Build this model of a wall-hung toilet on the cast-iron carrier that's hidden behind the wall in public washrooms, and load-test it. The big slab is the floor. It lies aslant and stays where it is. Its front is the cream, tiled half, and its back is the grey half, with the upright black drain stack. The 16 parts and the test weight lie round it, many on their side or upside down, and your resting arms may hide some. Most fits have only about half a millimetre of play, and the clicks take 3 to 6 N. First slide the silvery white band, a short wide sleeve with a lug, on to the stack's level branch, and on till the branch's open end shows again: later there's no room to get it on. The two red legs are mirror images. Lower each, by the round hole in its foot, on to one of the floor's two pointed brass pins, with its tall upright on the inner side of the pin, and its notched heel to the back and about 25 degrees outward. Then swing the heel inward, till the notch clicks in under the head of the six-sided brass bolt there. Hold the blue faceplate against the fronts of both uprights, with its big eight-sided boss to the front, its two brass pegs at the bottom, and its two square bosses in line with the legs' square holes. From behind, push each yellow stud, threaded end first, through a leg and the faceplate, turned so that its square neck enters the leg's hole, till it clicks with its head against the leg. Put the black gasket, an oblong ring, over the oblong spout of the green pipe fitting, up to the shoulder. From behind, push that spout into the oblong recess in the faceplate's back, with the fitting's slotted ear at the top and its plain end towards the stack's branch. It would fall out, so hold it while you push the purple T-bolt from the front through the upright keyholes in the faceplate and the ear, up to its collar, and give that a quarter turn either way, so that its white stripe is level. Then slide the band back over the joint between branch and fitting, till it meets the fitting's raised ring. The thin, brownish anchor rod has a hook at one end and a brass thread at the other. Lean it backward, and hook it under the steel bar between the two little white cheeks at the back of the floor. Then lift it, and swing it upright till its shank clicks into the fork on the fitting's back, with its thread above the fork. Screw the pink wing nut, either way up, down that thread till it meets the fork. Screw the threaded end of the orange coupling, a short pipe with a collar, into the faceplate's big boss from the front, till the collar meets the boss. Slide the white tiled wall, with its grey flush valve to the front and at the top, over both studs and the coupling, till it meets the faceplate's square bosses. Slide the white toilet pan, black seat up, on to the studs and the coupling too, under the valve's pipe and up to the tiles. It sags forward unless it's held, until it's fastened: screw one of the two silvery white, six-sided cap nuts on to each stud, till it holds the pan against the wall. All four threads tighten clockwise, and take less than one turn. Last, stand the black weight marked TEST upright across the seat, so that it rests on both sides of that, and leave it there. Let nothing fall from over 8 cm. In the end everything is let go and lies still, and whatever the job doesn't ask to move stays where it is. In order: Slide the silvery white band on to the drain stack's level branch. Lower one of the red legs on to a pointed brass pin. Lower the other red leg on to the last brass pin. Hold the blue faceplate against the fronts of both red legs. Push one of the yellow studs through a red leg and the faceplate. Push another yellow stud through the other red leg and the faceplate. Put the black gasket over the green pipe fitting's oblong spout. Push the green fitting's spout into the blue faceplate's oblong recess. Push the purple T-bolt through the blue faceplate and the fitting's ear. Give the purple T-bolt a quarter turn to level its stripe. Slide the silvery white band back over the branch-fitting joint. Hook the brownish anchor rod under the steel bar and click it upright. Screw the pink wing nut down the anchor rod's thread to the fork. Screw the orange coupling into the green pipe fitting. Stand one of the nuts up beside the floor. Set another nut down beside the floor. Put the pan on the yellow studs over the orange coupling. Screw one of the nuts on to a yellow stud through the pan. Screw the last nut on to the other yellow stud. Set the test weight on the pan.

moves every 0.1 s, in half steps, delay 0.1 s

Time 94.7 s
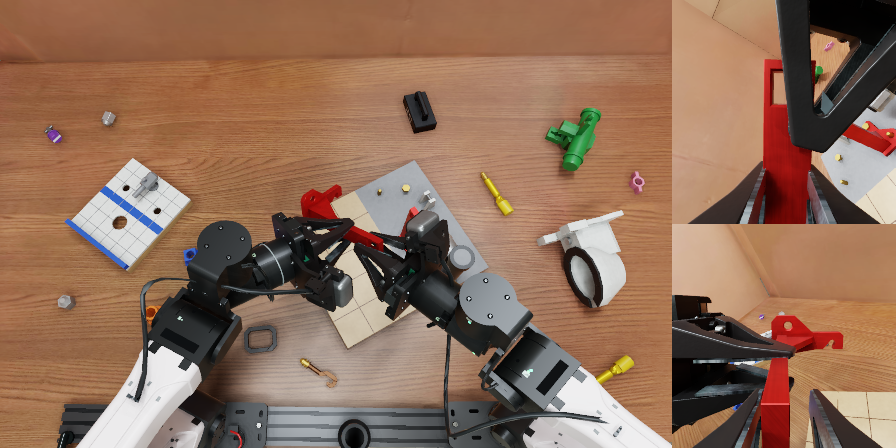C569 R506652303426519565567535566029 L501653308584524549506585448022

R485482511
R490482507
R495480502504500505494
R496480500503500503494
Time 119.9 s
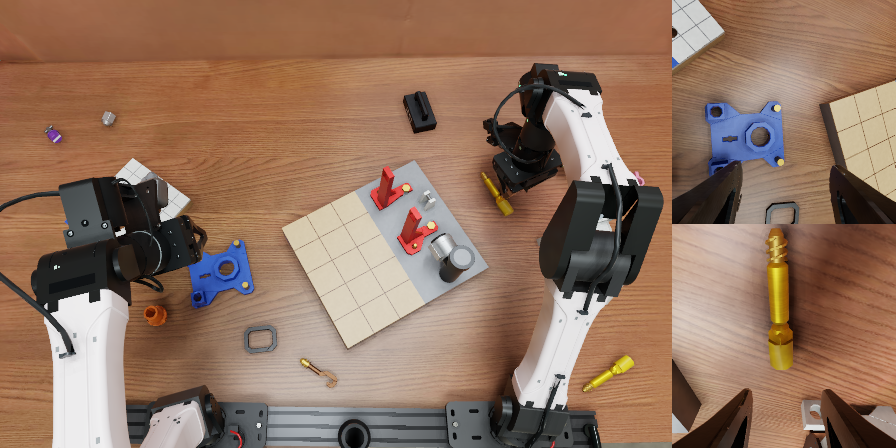C569 R581706345506598482592502540043 L439675308524587544593467515051

L490490502
L494496501
L496496502
hold
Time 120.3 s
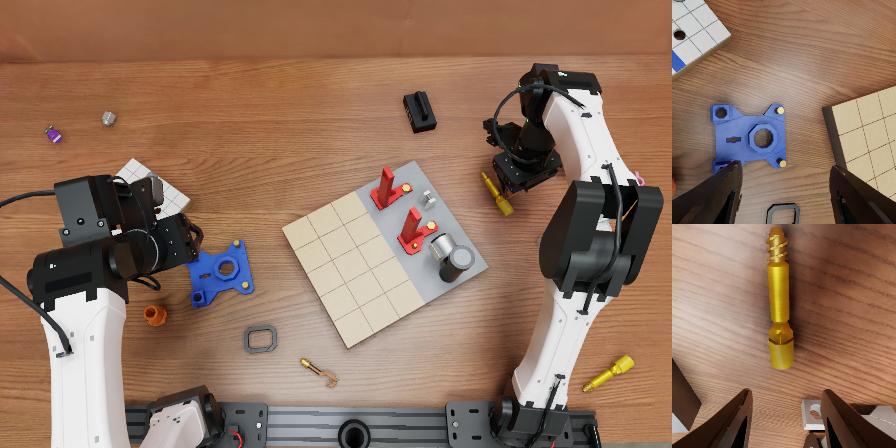C569 R581706345506598482592502540043 L438675309522587545593467517051

hold
L499506498493488494505
L499514498485476487505
L499522498480466480500
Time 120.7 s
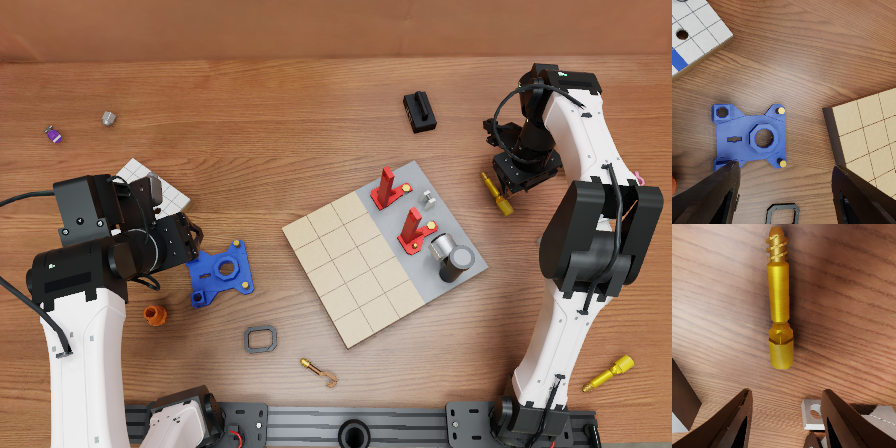C569 R581706345506598482592502540043 L438675309522587544592467520054

L499528498478460479500
L501528497477458478500
L505530496475458478500
L505532496475458478506
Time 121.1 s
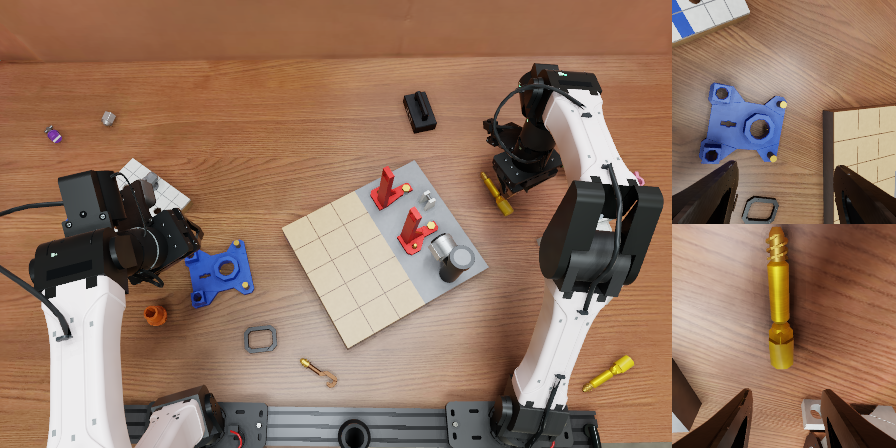C569 R581706345506598482592502540043 L438678308522589539583461541055

L505534496473456479506
L504534494473456479500
L504536494473456479500
L506536493474454481500
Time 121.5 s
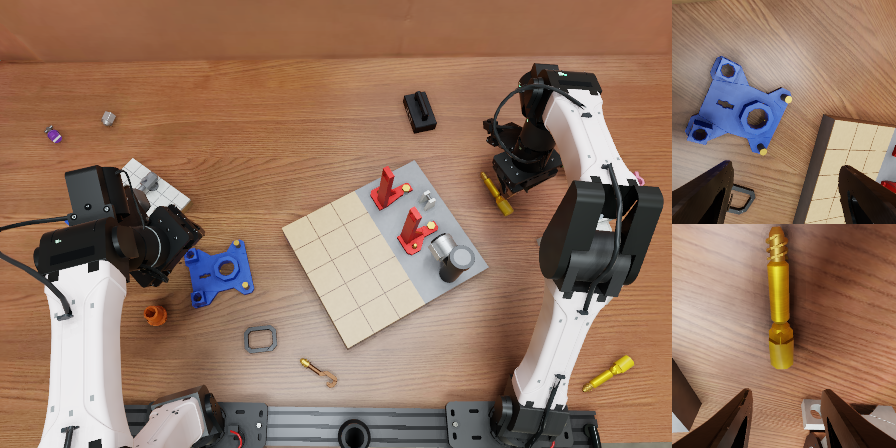C569 R581706345506598482592502540043 L438681308524591533567460562060

L507538492472454482500
L507542490470454483500
L507544490468454484500
L508544490469454485500
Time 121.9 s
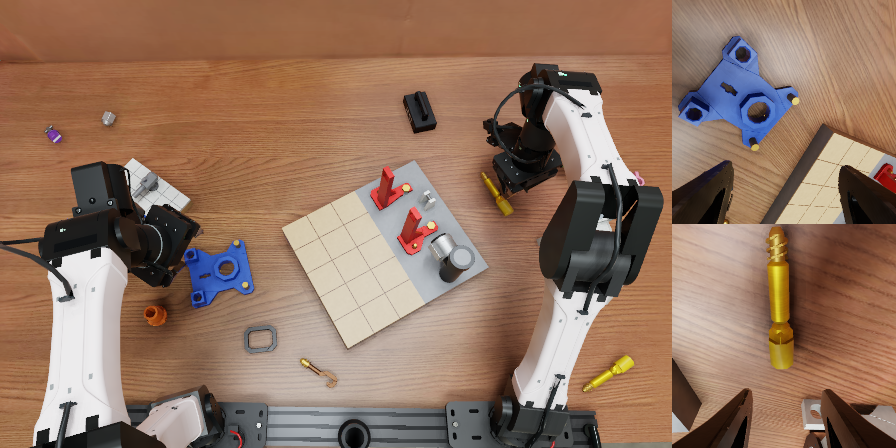C569 R581706345506598482592502540043 L438685308525593528546463581060

L510544489469456485500
L512544488470456487500
L514546487470454487500
L514546487468454488500
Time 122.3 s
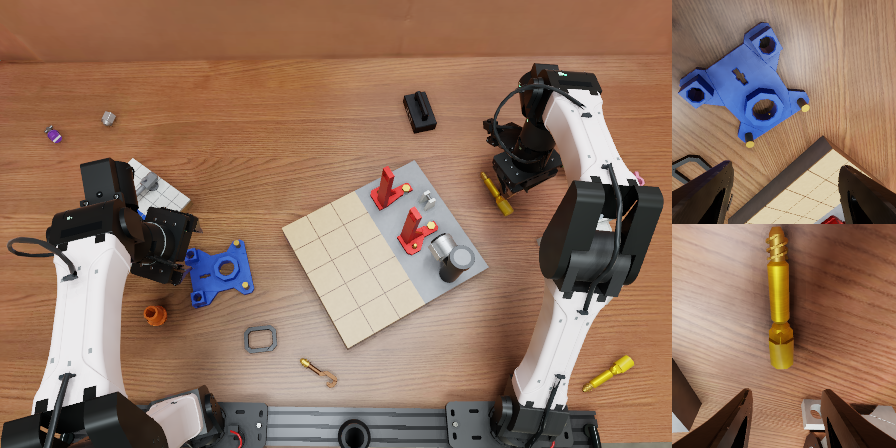C569 R581706345506598482592502540043 L439689308526594522524472593060

L514550487468454488500
L514550487469456490500
L516544486473462493500
L515540484475468494500
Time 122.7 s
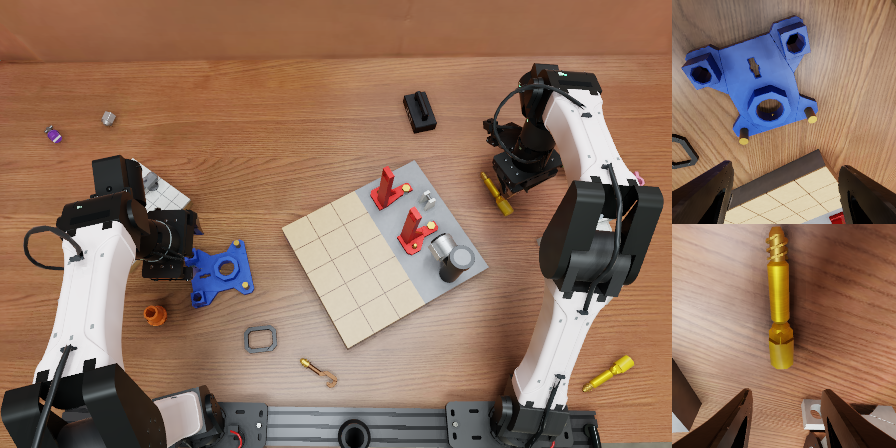C569 R581706345506598482592502540043 L440693309526595516500483599060

L515540484476470495500
L513540485476472495500
L515540484476474495500
L513536485480478496500
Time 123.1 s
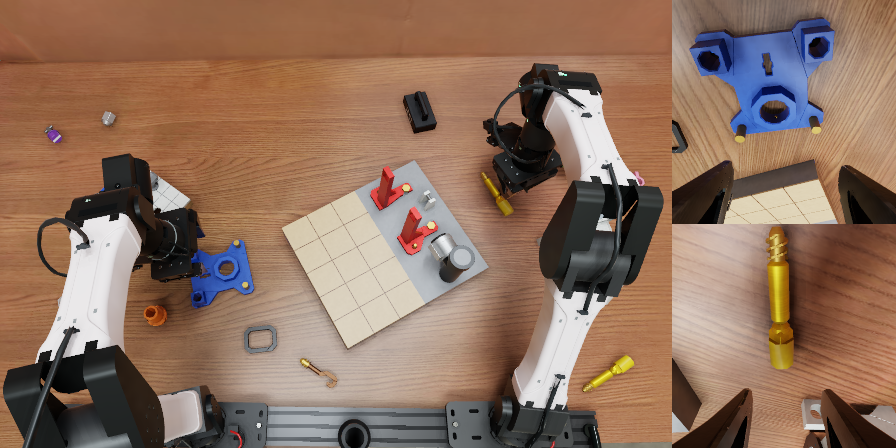C569 R581706345506598482592502540043 L441695309527596512486491599060

L511528486486486498500
L510524484490494498500
L512524483491498500500
L512522483491500500500
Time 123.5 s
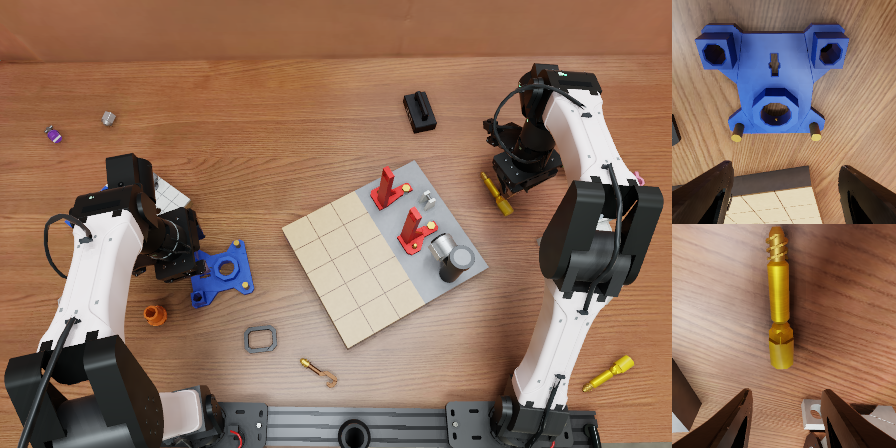C569 R581706345506598482592502540043 L442697309527596511476496597060

L511524482491502500500
L511522482491502500500
L509518485493502499500
L505512491
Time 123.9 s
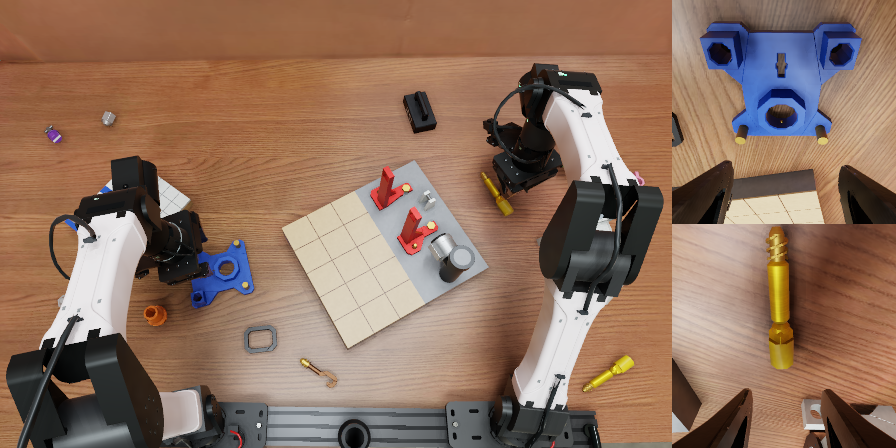C569 R581706345506598482592502540043 L443699308527596508476498597060

L502506495
hold
hold
hold
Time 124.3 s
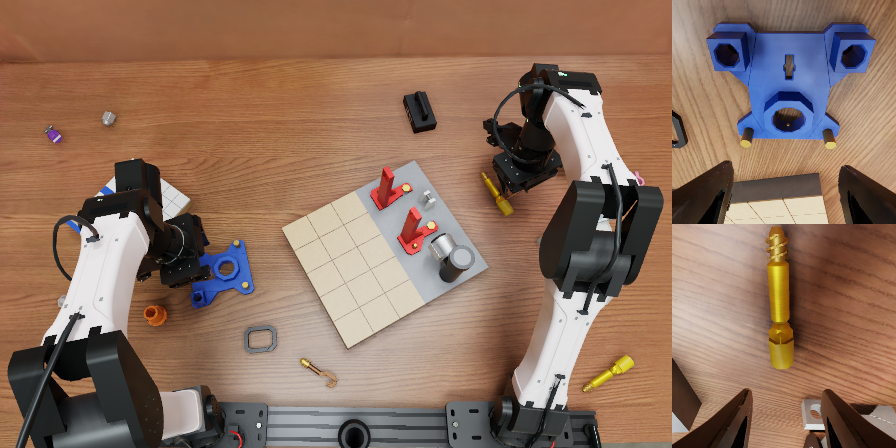C569 R581706345506598482592502540043 L443700307527596507476500597060

hold
L505524502
L511546506
L516560502498498501500
L514556498
L512542497496494502500
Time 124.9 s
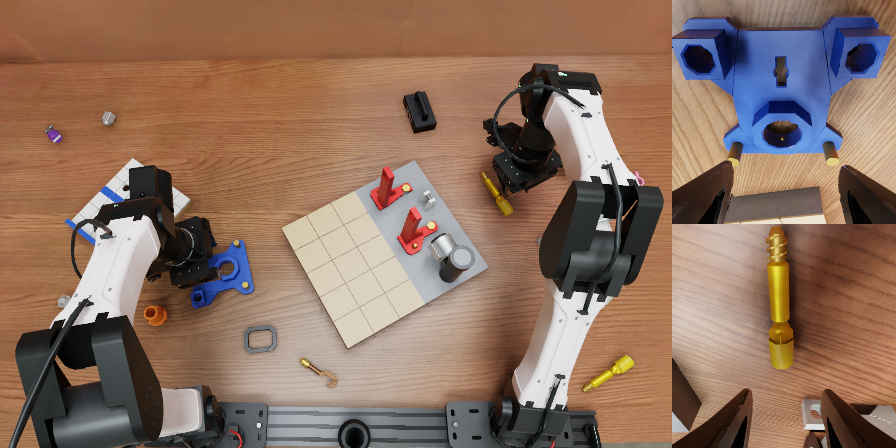C569 R581706345506598482592502540043 L445707309527596508477498597060

L507534497496496502500
L506528499
L504524498
L504520498
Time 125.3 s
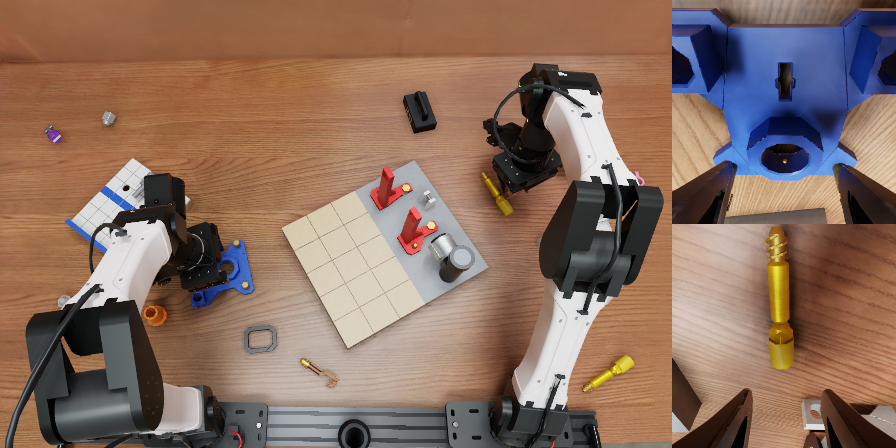C569 R581706345506598482592502540043 L446713309526596508476499597060

L502514499
L503512501
L503514501
L504516500
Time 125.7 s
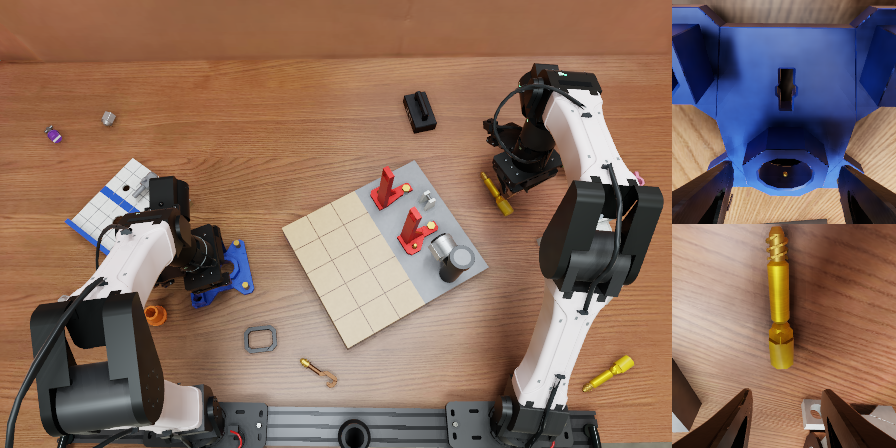C569 R581706345506598482592502540043 L447716309526596508476499597060

L504514498
L501508497499498498496
hold
hold
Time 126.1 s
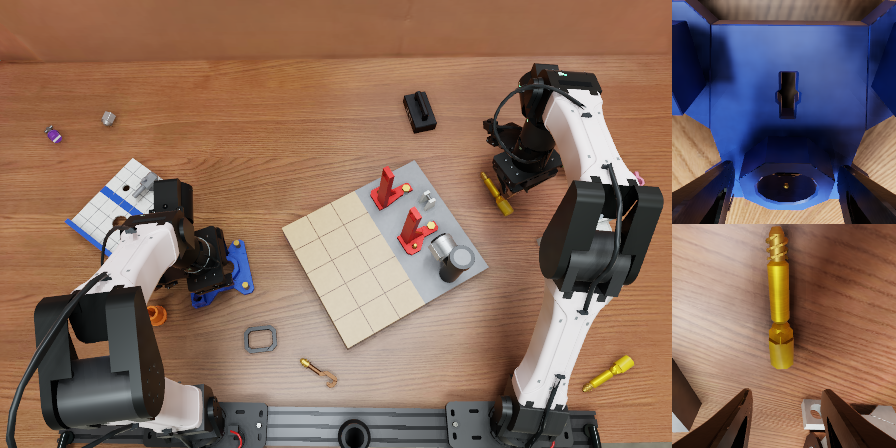C569 R581706345506598482592502540043 L448718309526596507476499597058

hold
hold
hold
L501500502500498500484
L501500502500500500484
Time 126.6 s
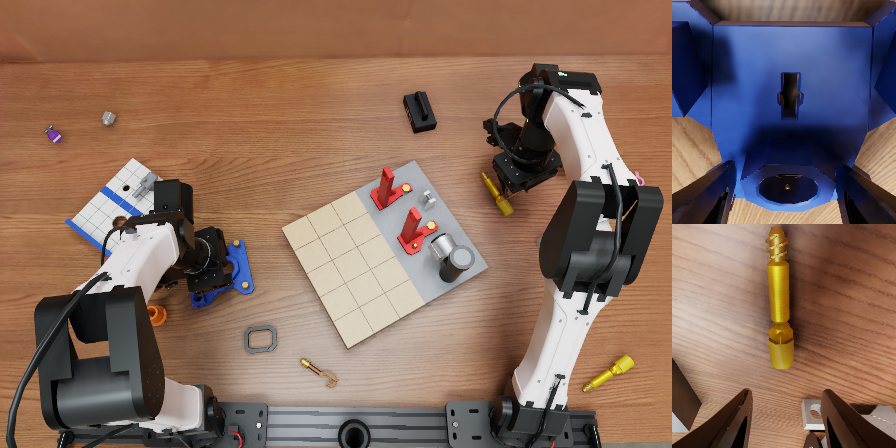C569 R581706345506598482592502540043 L448718309526596507476499597053

L500500500500500500493
hold
hold
hold
L500500500500500500460
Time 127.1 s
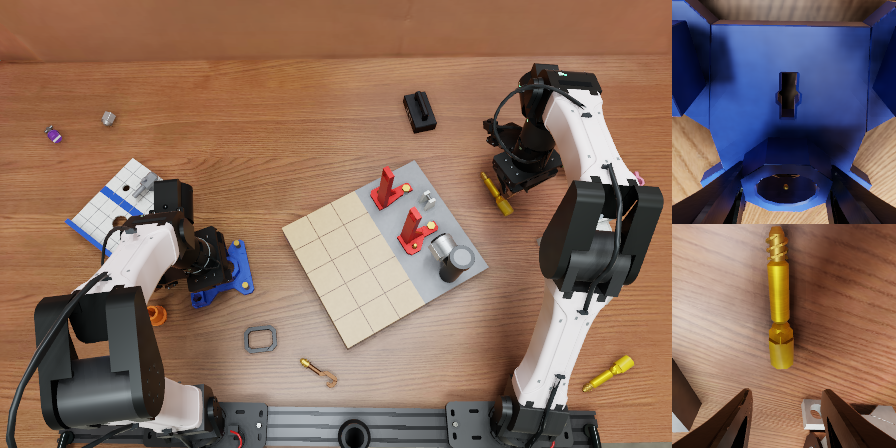C569 R581706345506598482592502540043 L448718309526596508475499597044

L500500500500500500460
L500500500500500500460
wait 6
R499514494509498505495
R499530487519498509495
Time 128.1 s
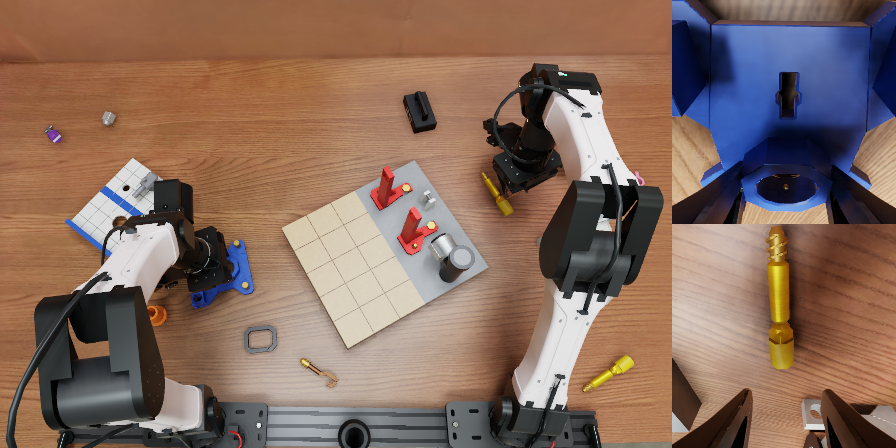C569 R581706345506598482592502540043 L448718309526596508475499597044

R499534474525496513500
R497512475529494515500
R494490487525494513500
R489492496515494509500
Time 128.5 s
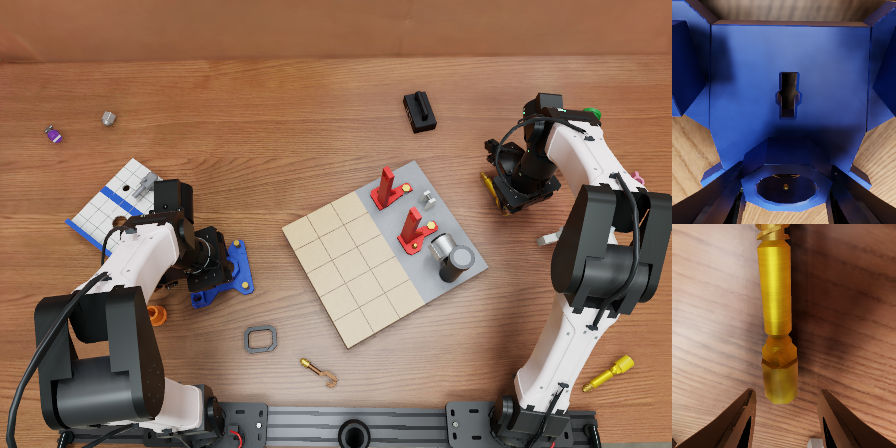C569 R582717341502600491592501539039 L448718309526596508475499597044

R488498503510494507500
R491502504509494505500
R493502503508496503500
R492500501505496502500
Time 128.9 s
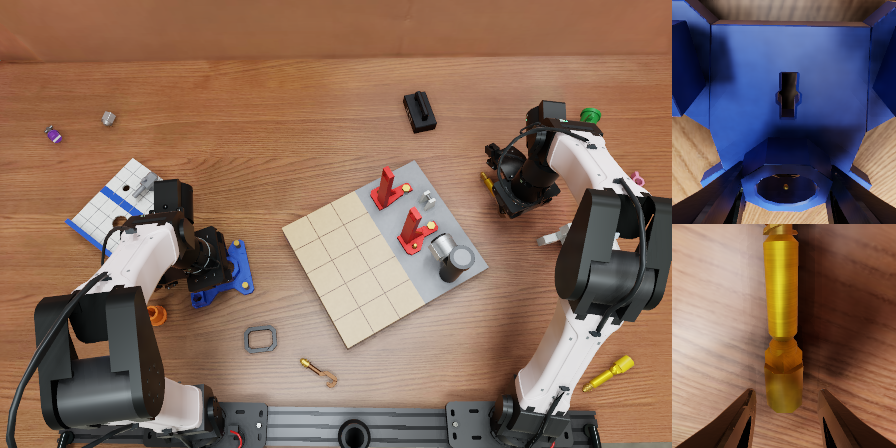C569 R582719341500600495591502541039 L448718309526596508475499597044

R493500503505496502500
R493504503505496502500
R494508501
R494508501
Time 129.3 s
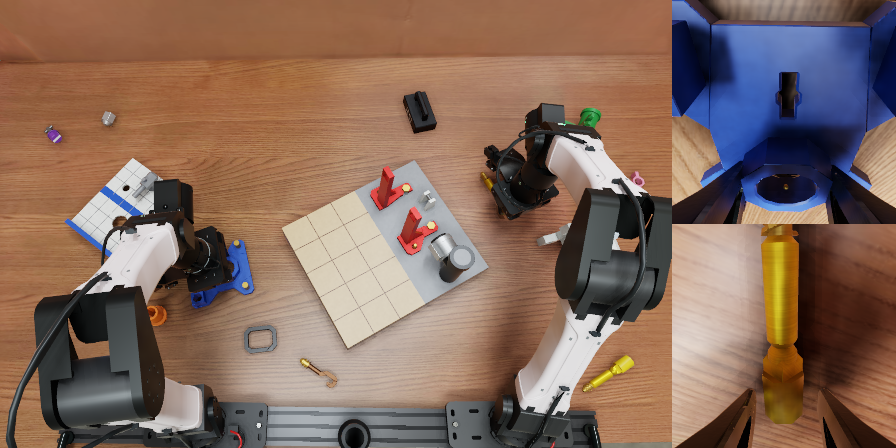C569 R582720341500600496591501541039 L448718309526596508475499597044

R494506501502498504494
R493504499502498504494
R493504499
R493504499
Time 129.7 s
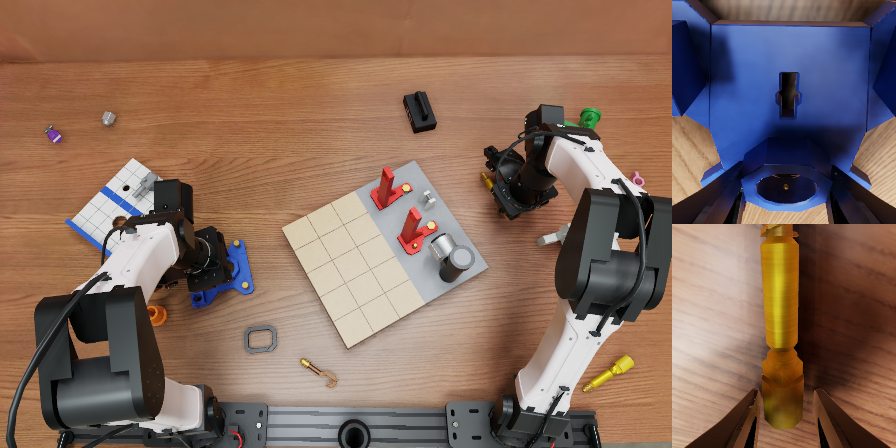C569 R582721341500600497591501541033 L448718309526596508475499597044

R493502499
R493502499
R495502498501498502485
R496500500501498502485
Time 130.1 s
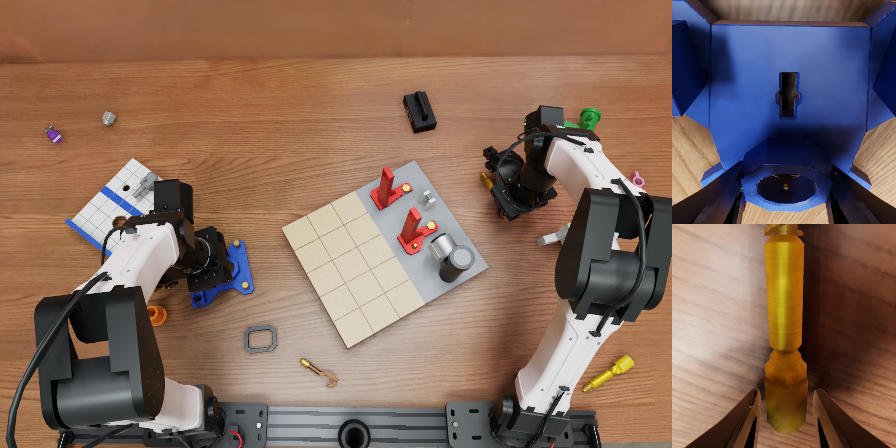C569 R581721341499600497591502541030 L448718309526596508475499597044

R496498502501498502493
R498496501
R499496503
hold
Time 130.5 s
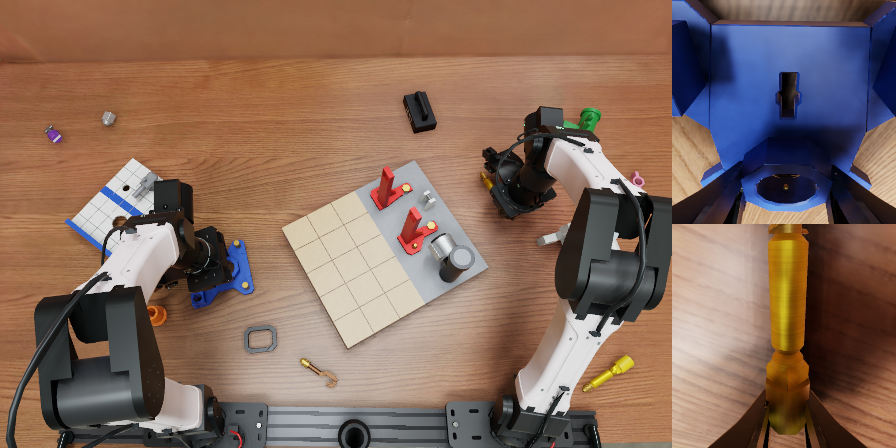C569 R581721341499600497591503542020 L448718309526596508475499597044

R501496502502500499480
R501496502502500499480
R501498502501500497481
hold
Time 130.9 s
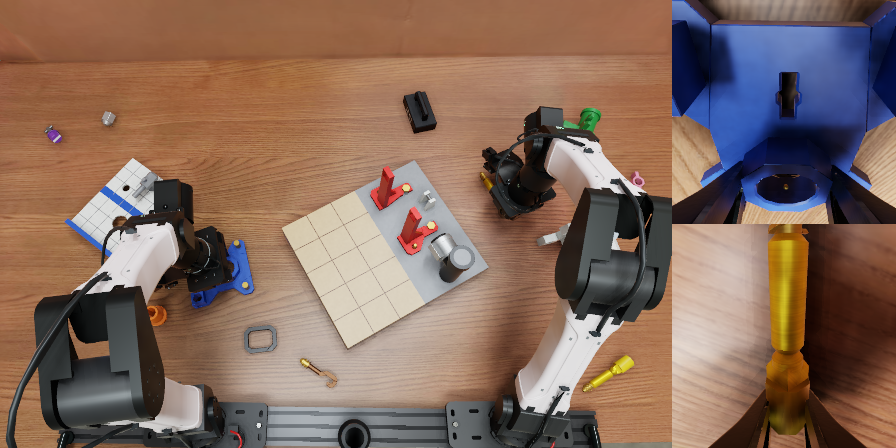C569 R581721341498600497591503542020 L448718309526596508475499597044

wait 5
R500476500504494498490 L500480500503504503490
R496456502505490498490 L500462500508508503490
R496438502513476494490 L500452504519518507490
R496426506521466493490 L500444515534530511490
R492428506525456493490 L503446516540538515490
R488436508525452493490 L506454508538542516490
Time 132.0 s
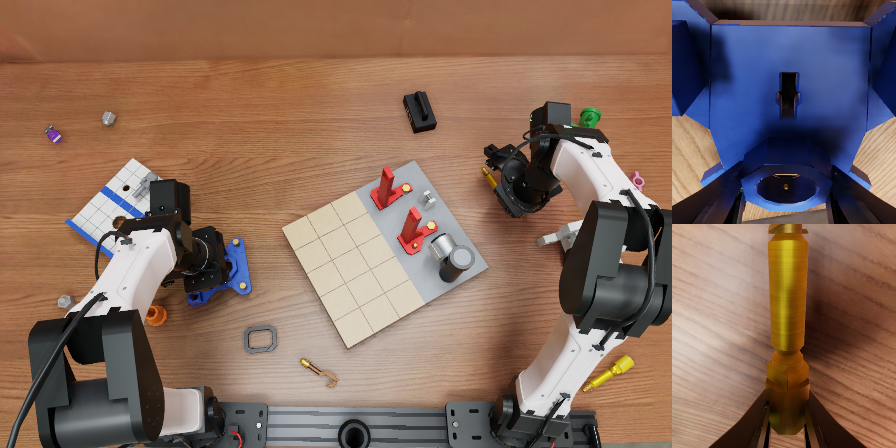C569 R581714341500600504586498550020 L448713308524596512482492598044

R485442507523450492490 L506458508538542516490
R485446505521450493490 L507458510539542518490
R481446506523450492490 L510460508539542518490
R479446507523450492490 L513460509539544518490
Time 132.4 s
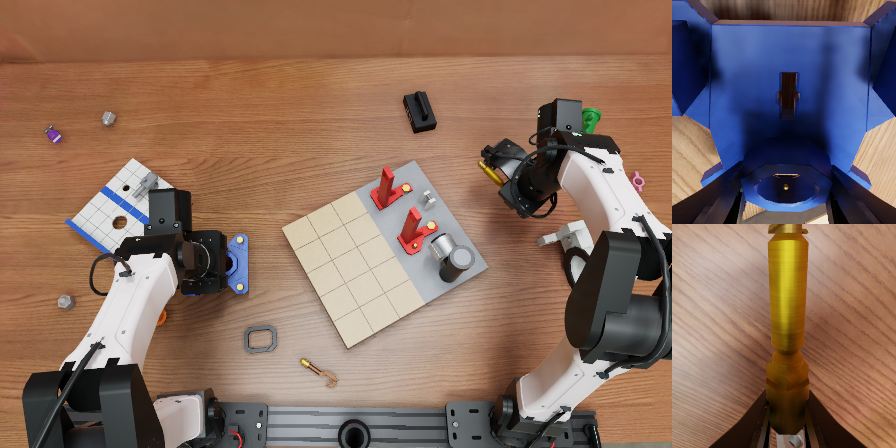C569 R580705342503599517573487567020 L448709308522594525501474596044

R473448508523450492490 L512462508537542518490
R470450507524448494490 L515460509538542520490
R468454506524448496490 L518462510540544519490
R467454504523448496490 L518462510539544518490
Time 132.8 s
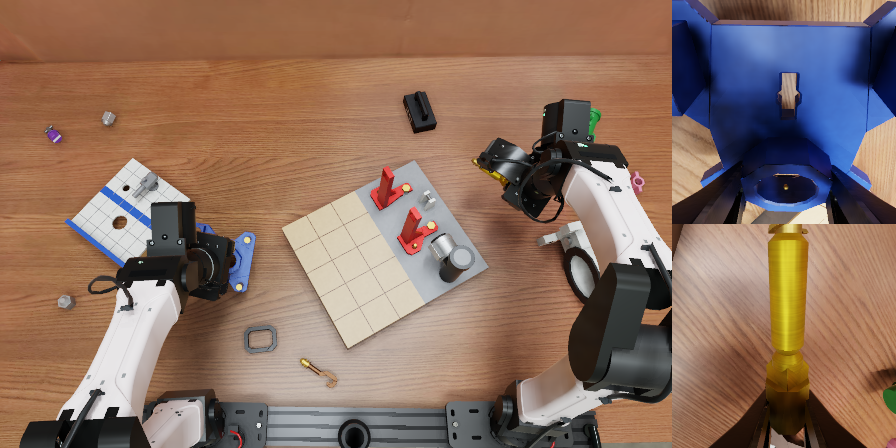C569 R578697343503595530555474579020 L450705309521590538522458588044

R462456504523448496490 L519464509539542518490
R459458506524448496490 L523464507539544518490
R458462504524448496490 L526464508539544518490
R457464502522448495490 L527466507539544518490
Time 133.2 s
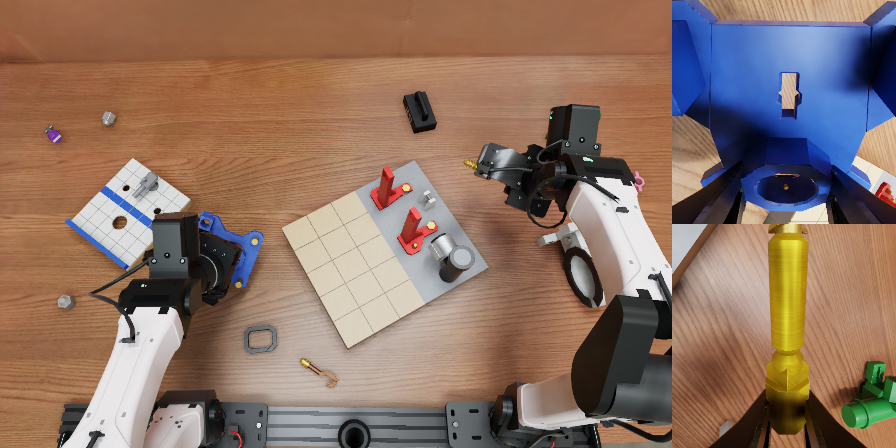C569 R574691344498591542535462586020 L452702309522584549541446573044

R453466499522448495490 L530468508541544517490
R451468498524446496490 L534468507541544517490
R450472496524446496490 L536468506540546515490
R448474493524446496490 L537468505538546516490
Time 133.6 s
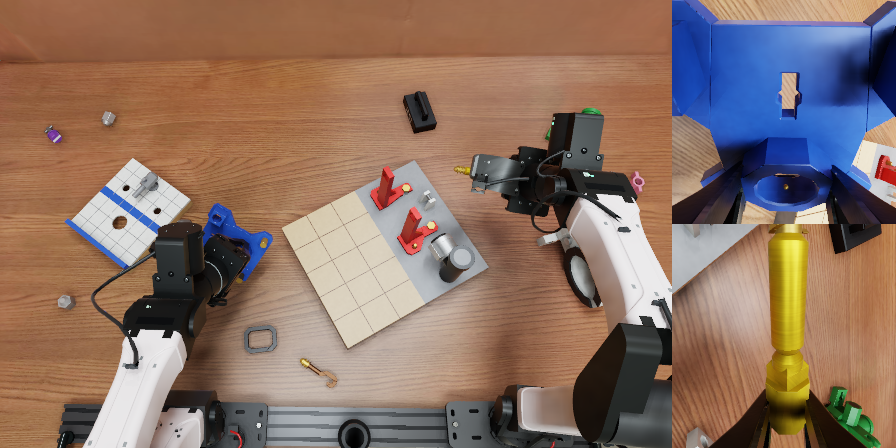C569 R569687344491586551513450586020 L455700311526576559558439554044

R448478491522450495490 L537470505538544516490
R449482490520454495490 L537472505534542513490
R455484492517460499490 L532474503531536510490
R461490491513466501490 L529476502526530508490
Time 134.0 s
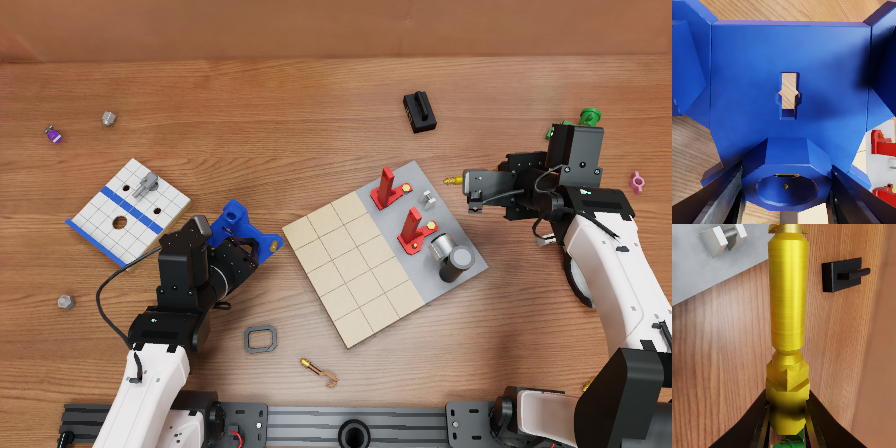C569 R563684342483580557492441580020 L458698312532569565570437533044

R464490492512470501490 L527474501524528509490
R465492492511474500490 L526474504523526507490
R465490492513474501490 L526472504525526506490
R465490492512474501490 L526474504524524505490
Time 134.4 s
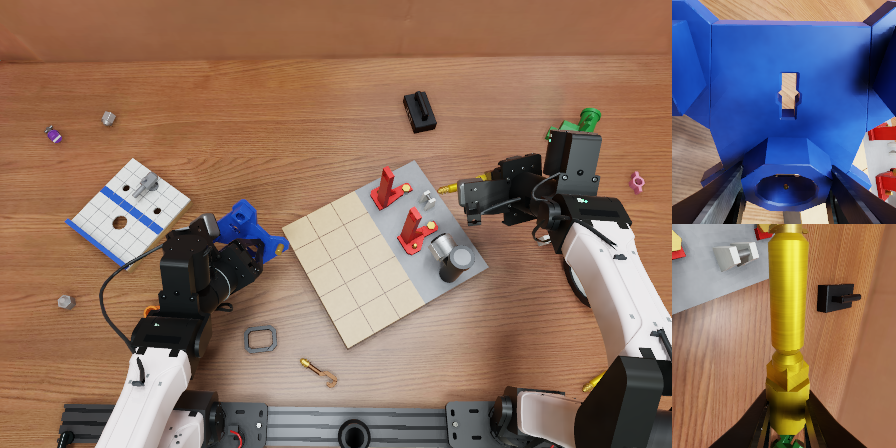C569 R560684341477577559482437575020 L460698312536565567575437520044

R473490493507480501490 L522476501520520504490
R476490495505486502490 L518476501514516502490
R481492497503490503490 L516476502513512501490
R484492498504492505490 L514476502513510501490
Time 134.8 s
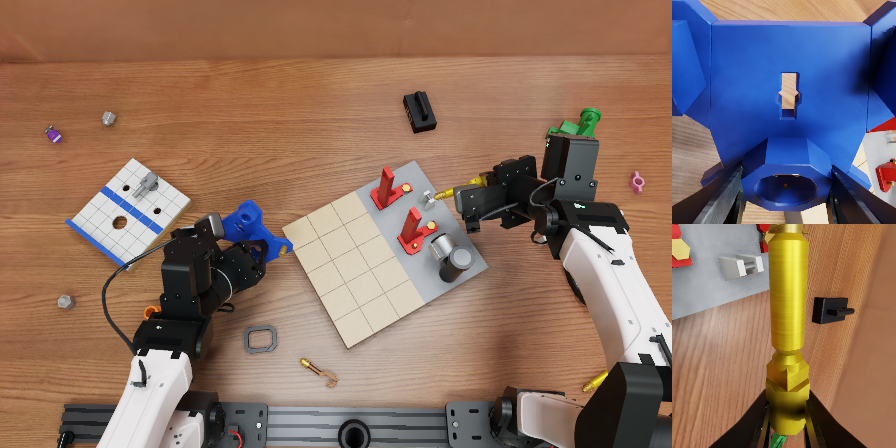C569 R558684340474576560476435572020 L462698312538563568578438514044

R486492498504494505490 L512476503511510500490
R486492498502494504490 L512476503511508500490
R488492499502496504490 L510478502509508500490
R491494500 L508482503508504499490
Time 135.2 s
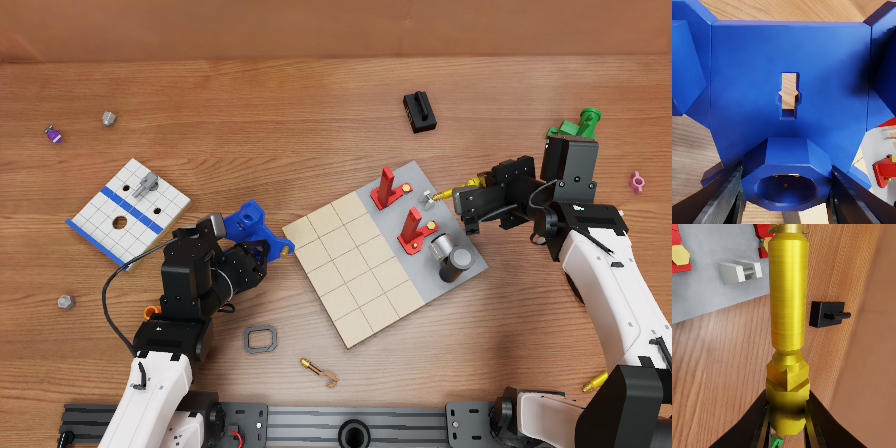C569 R557684340472575560475434571020 L463697312540561568578438510044

R496496500 L503488503
L502494504
hold
R484502494507486497490 L511496504511510504490
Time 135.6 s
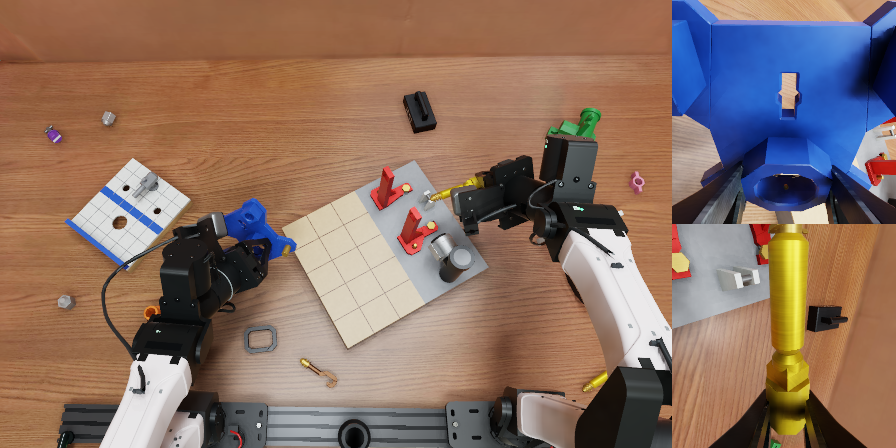C569 R556683340471574560475433570020 L463695313541559569578438507044

R469506485515474495490 L521494504519522509490
R473508484511476495490 L529502500525532513490
R483508488505484498490 L532516492523536516490
R494506496502492499490 L535522491523536518490
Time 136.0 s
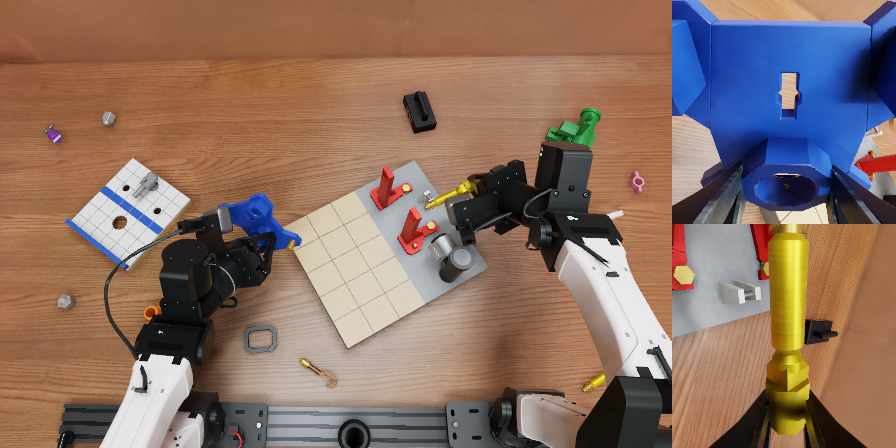C569 R553683338466571561467430563020 L466692315547550573580440490044

R498506496 L538520492525538517490
R501506497 L536520492525538517490
R502506499 L535522491523538518490
R502504499 L537522490523538518490
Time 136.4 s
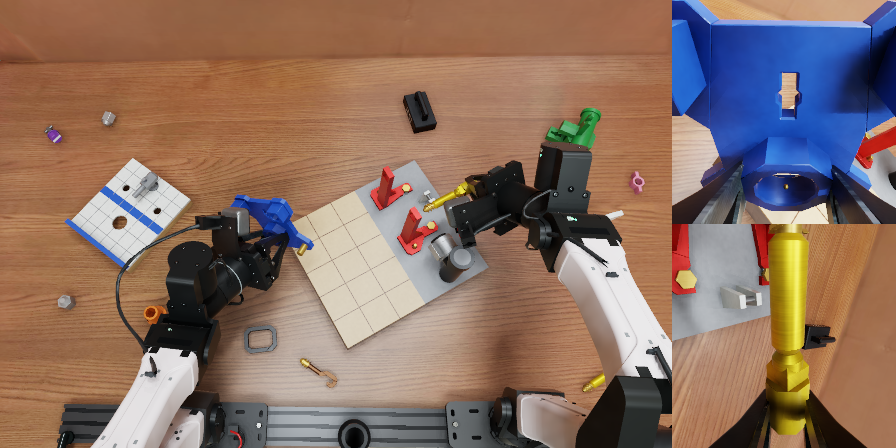C569 R552684338464571561466430562020 L471691317556541571580451465044

R503504501 L537522490525538517490
R503504501 L537524490525538517490
L539526489525538517490
L539526489525538517490
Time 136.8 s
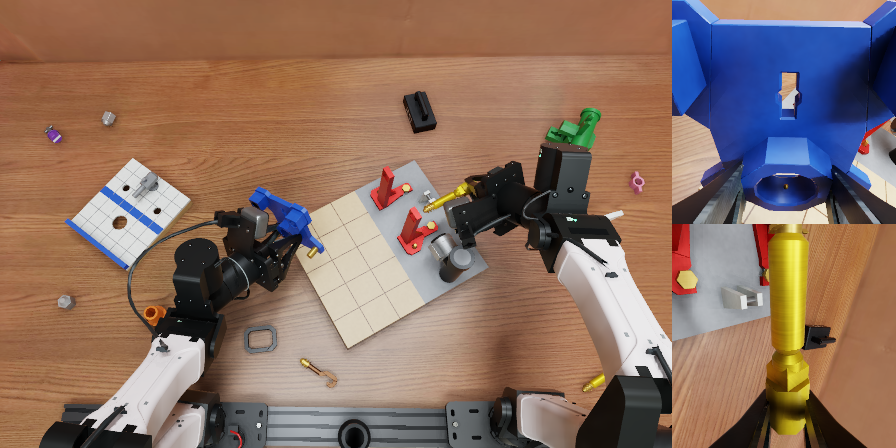C569 R552684338464571561466429562020 L477691319566534567575465443044

L539526489525538517490
L539524489528538518490
L539518493530540517490
L546512499532540516490
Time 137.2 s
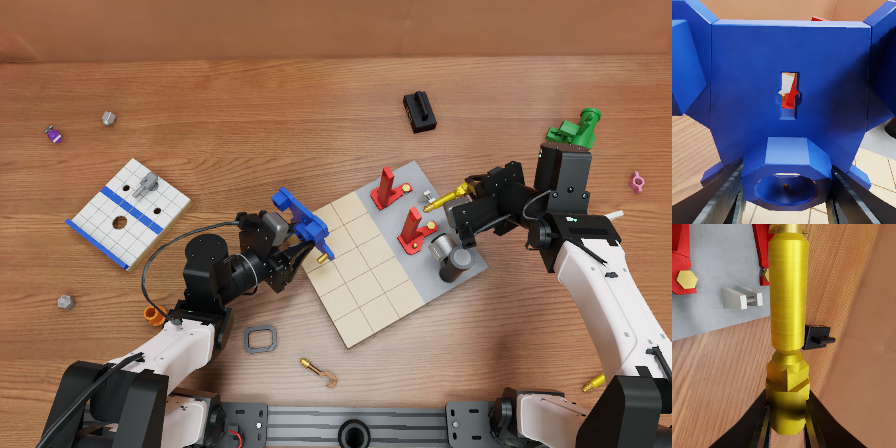C569 R552684338464571561466429562020 L483694319575531558565481426044

L552506507535540515490
L567504516528530509490
L575512521519518507490
L577516524509508505490
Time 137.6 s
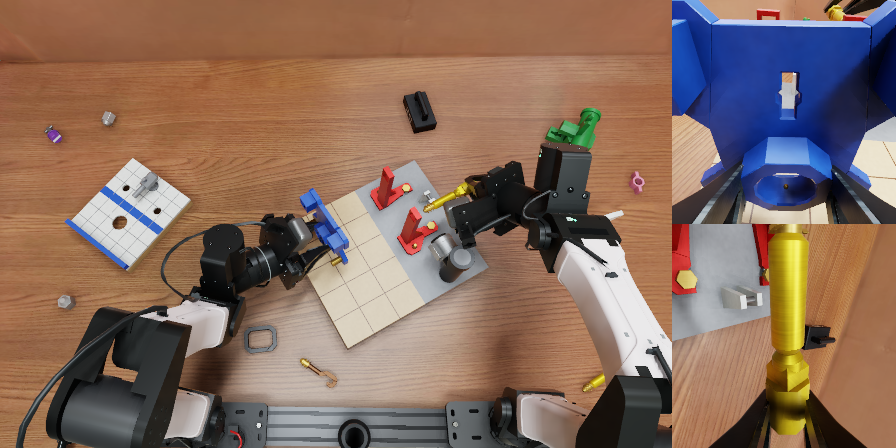C569 R552684338464571561466429562020 L493696320584528547549498413044

L567518536
L557516544499490503490
L547512545498488501490
L538510540496488500490
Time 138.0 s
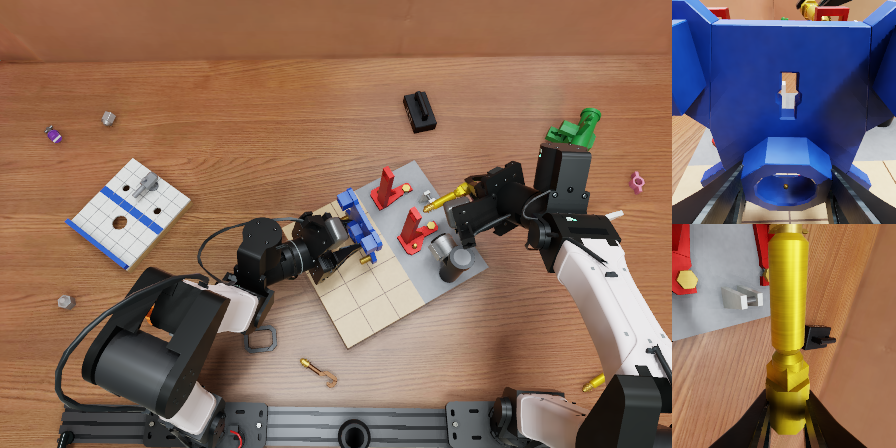C569 R552684338464571561466430562020 L506698322586528542543502410044

L524508533496488500490
L518506531496488500490
L516506530497490499490
L518504529497490499490
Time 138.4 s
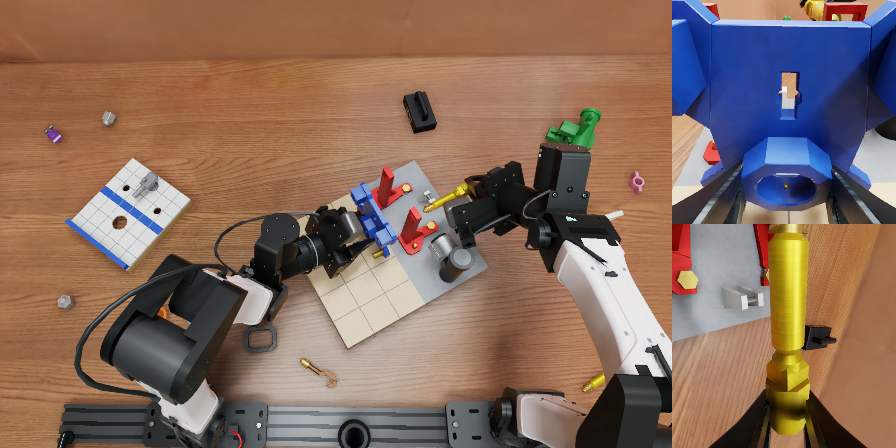C569 R552684338464571561466430562020 L511699325586528543545502410044

L516504526497490499490
L514504527497492499490
L514504527496492500490
L514504527496492500490
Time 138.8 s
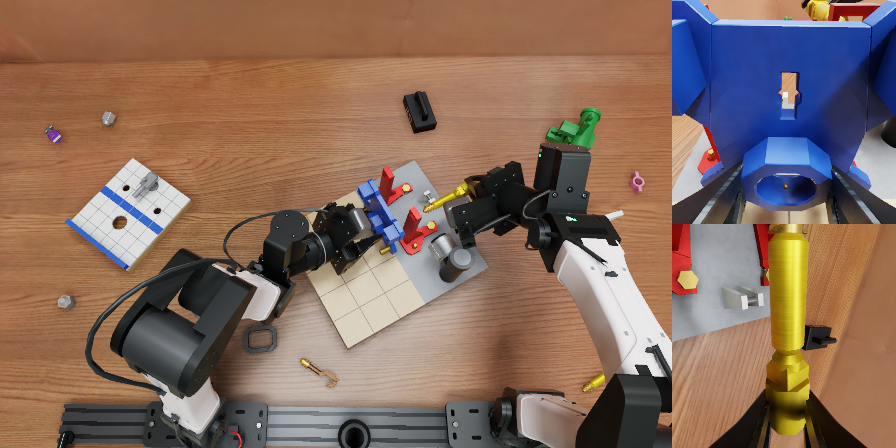C569 R552684338464571561466430562020 L513699326585528544545503411044

L510504522496492500490
L504508518496492500490
L498508516496492500490
L498508516496492500490
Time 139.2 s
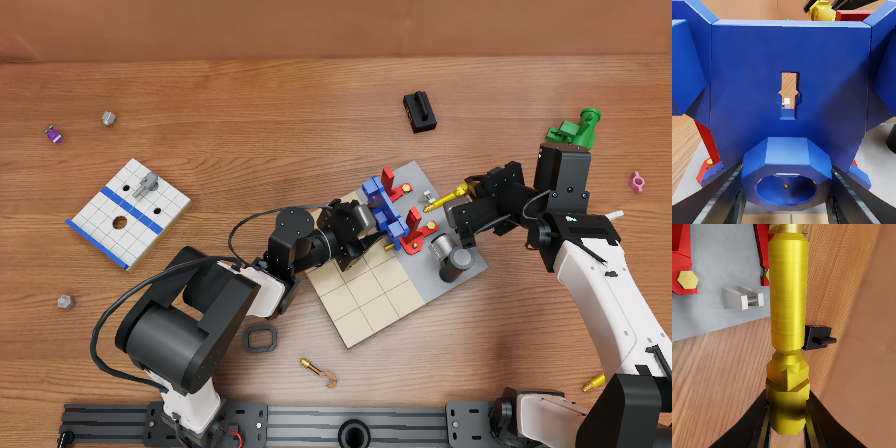C569 R552684338464571561466430562020 L515699327585528544545503411044

L500506515496492500490
L500506515496492500490
L499504512496494500490
L498502510
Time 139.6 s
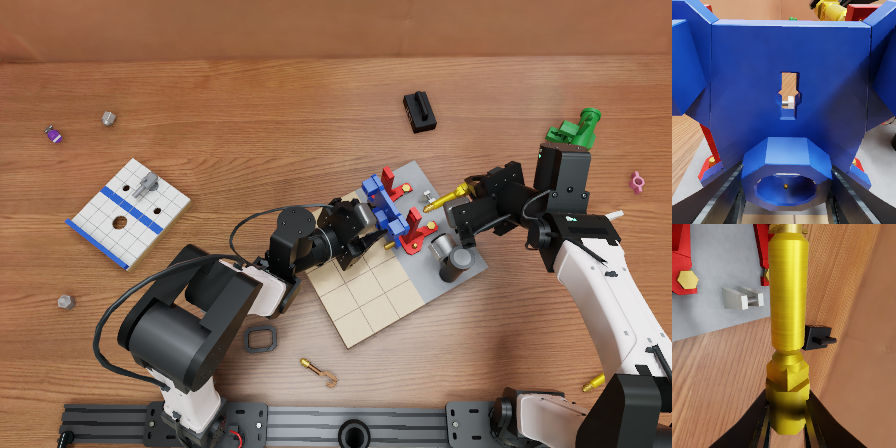C569 R552684338464571561466430562020 L515700328585528545547502412044

L500502504
hold
hold
hold
